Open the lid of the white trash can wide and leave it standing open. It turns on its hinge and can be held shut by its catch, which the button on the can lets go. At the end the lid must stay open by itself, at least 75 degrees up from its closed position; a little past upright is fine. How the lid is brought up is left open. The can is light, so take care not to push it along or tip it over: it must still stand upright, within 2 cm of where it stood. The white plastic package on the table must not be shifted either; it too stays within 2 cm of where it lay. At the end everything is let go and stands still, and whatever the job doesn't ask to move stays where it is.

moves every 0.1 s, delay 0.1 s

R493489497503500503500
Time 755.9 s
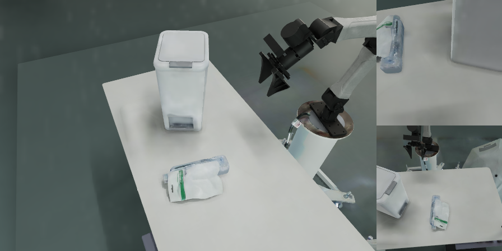C548 R562656438430570485479501598074

R486478494506499505500
R473462489511499509500
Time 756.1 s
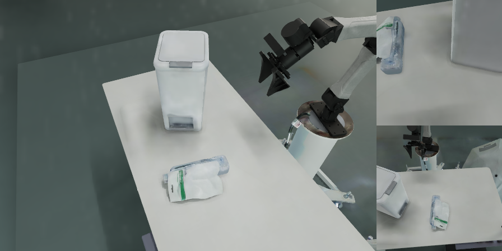C548 R560651436427566484478500598074

R463458487515499510500
R457463488519500508500
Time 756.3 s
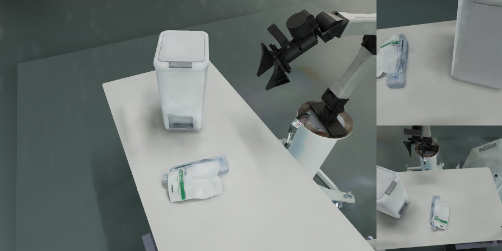C548 R556643433422561484477496597074

R455469490522501507500
R453474490523502507500
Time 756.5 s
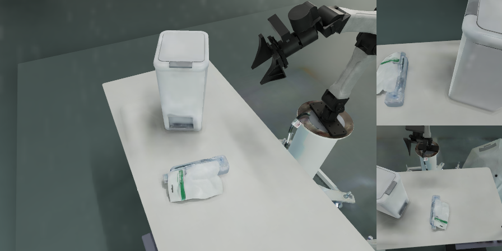C548 R548633429417554486476488596074

R452478490524503507500
R456488491523503505500
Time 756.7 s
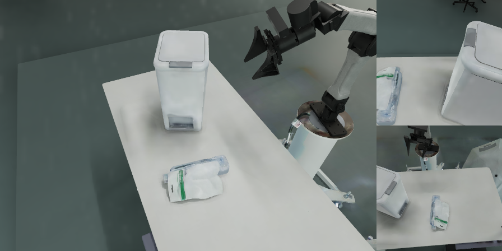C548 R540625426412547490477478595074

R461497494521503503500
R469505497518503500500
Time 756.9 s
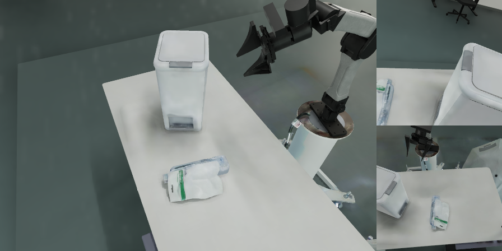C548 R533619422409542493479469593074

R478510500514503499500
R481511499512502498500
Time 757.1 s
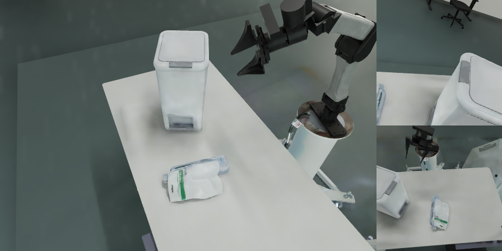C548 R528618421408539497481463591074

R483513498511502498500
R481512495510501499500
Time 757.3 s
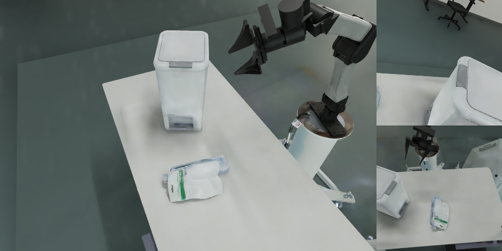C548 R526616421408538498482460590074

R483516495509501498500
R484516495508501498500
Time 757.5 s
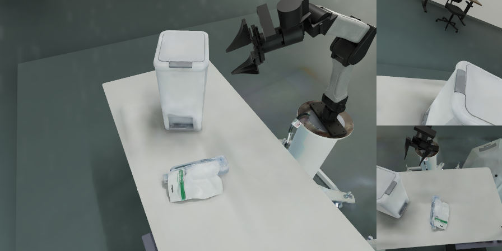C548 R524616421407537499482457589074

R484514496507501498500
R485512495507501499500
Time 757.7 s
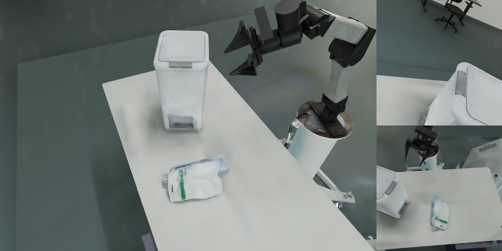C548 R523616420407537500482455588074

R485512495507501499500
R487515495506501498500
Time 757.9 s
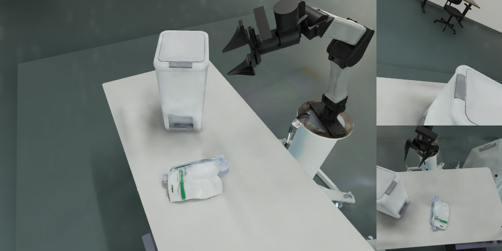C548 R521615420407535500483454587074

R487516496506501498500
R489517496505501497500
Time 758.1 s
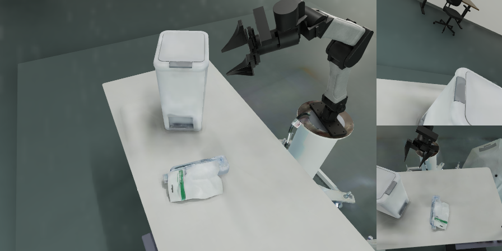C548 R520615419406535500483453587074

R490516497505501497500
R491516497505501497500
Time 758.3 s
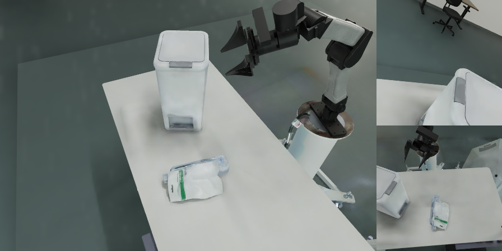C548 R520615419406534501483453586074

R492517497505501497500
R492517497504501497500
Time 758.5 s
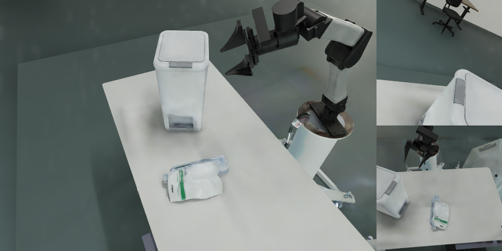C548 R520615419406534501483452586074

R492518497504501496500
R493518498504501496500
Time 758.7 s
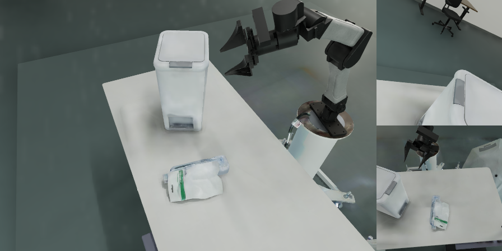C548 R519615419406534501484452586074

R495514499503501497500
R500506500
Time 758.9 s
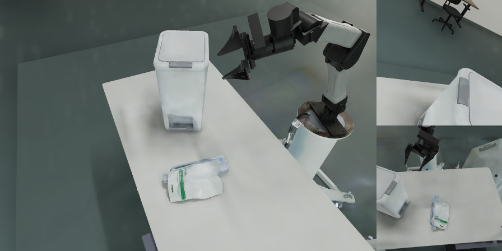C548 R517619418407536502483450585074

R502500501
R502500501
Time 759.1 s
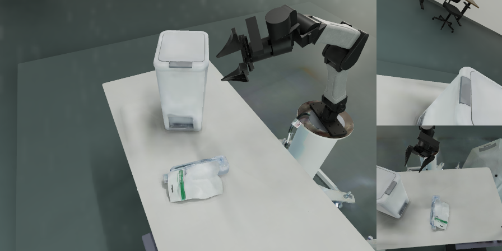C548 R517619418407536503483449585074

R502500501
R502500501
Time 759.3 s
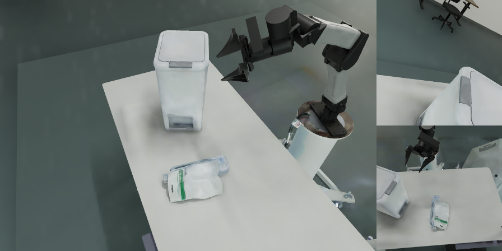C548 R517619418407536503483449585074

R502500501
R502500501
R502499501
R502498501
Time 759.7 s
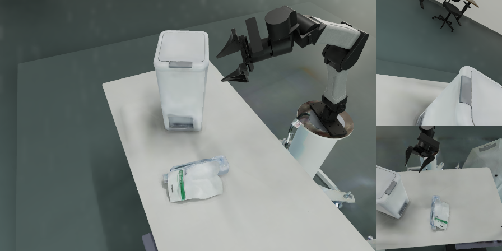C548 R517620418407537503483449584074

R502497501
R502497501
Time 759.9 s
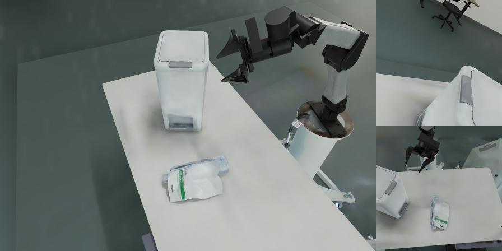C548 R517620418407537503483449584074

R502497501
R502496501
R502496501
R502496501
R502496501
R502497501
R501498501
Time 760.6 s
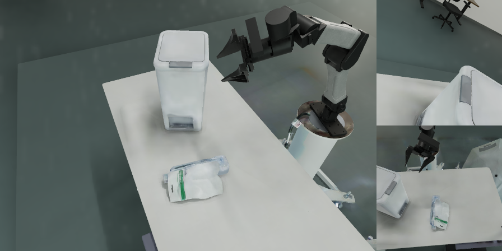C548 R517620418407537503483449584074

hold
hold
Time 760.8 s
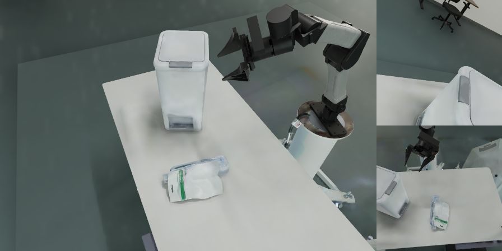C548 R518619418407536503483449585074

R499502500
R499502500
R490504502506498499500
R480507505512495499500
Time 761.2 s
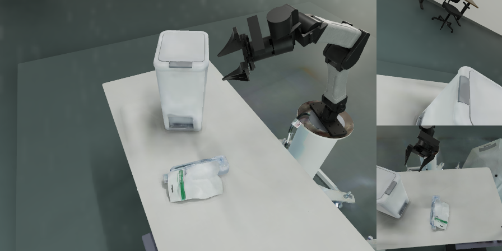C548 R518619418407536503483449584074

R467510507518493499500
R455515509521491499500
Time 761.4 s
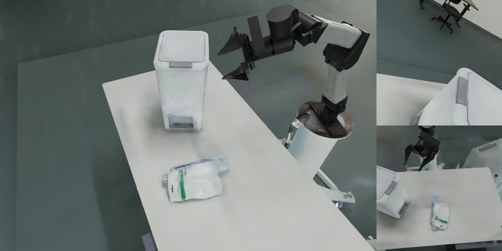C548 R517618419407536503482445581074

R447522510523491498500
R446525510523490498500
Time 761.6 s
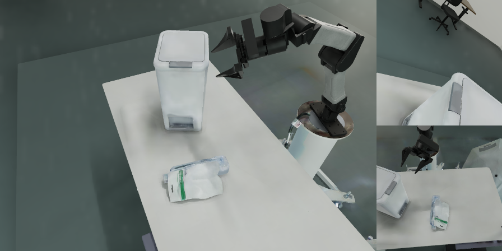C548 R511619422406535505480437575074

R449523508523489499500
R454520508523488500500
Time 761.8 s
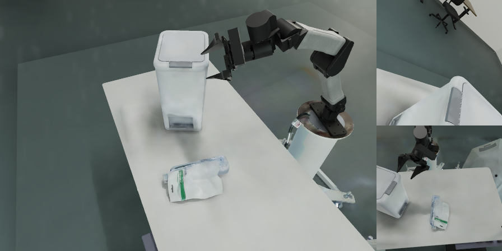C548 R504622424407536506477430567074

R462517506522488500500
R467516504522488501500
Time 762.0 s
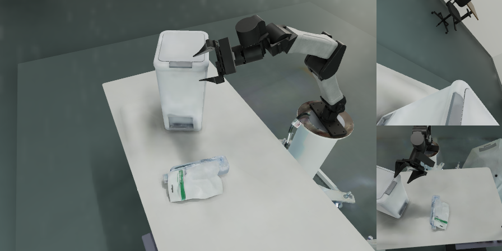C548 R499626427407537506473423558074

R475515500516490501500
R480518497510493501500
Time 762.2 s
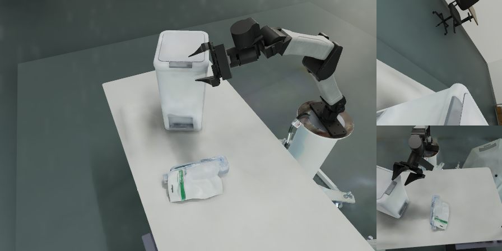C548 R496627428407536505471418549074

R486520496505495500500
R490515497502497501500
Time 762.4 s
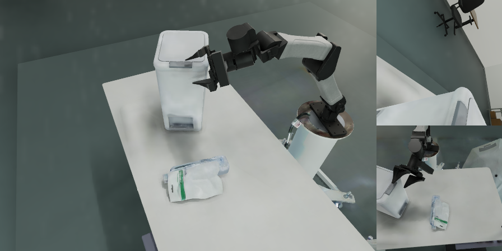C548 R494631428407537505468416543074

R493508497500497503500
R495502499499498504500
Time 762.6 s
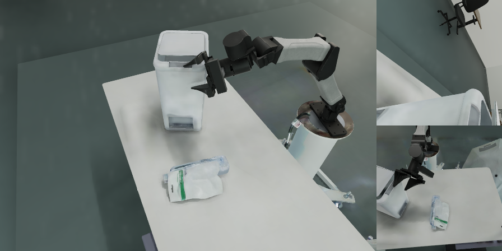C548 R493634427408538505467415542074

R497504499499498503500
R497507499
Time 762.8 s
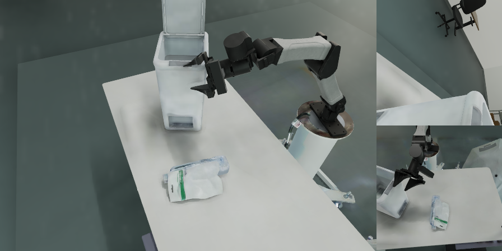C548 R493635427407537504468415542074

R497506499
R497505499
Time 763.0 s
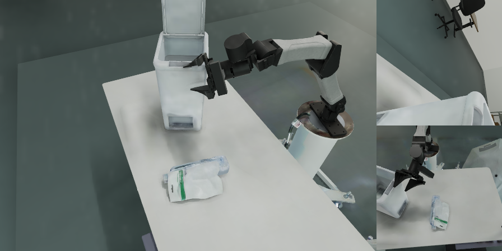C548 R492635427407535503469415542074

R497498499
R497491500
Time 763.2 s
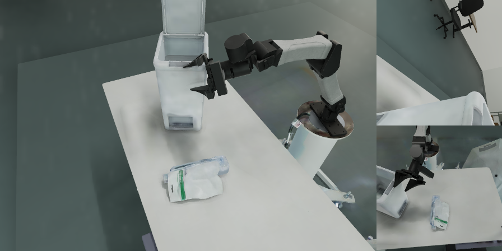C548 R492635427406535503470414542074

R497482499
R496477499500498501500
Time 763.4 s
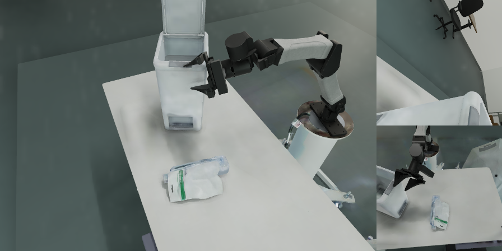C548 R493632427406534503471414542074

R500487496501498500500
R504504493502499496500
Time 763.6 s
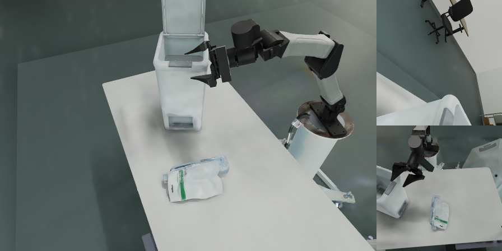C548 R493622427404527502476413544074

R516514488503499493500
R528507487503499494500
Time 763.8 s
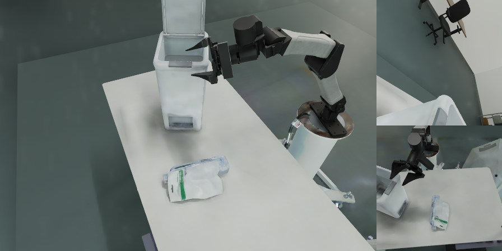C548 R494621427404528502476413544074

R528503487502499495500
R531489488
